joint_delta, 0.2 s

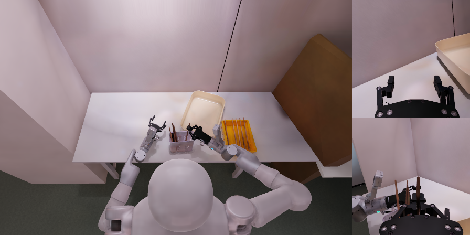R joints 58 65 -84 -109 80 -25 15, 469 -77 239, 55 82 17, 83 -53 -14, 4. L joints -13 23 26 -94 -11 2 -1, 588 97 137, 90 -43 8, -39 -88 -26, 69. Camera -81 16 1206, 54 -2 -84, -4 -100 0

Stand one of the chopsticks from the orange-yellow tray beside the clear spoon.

R493494496512499494511496
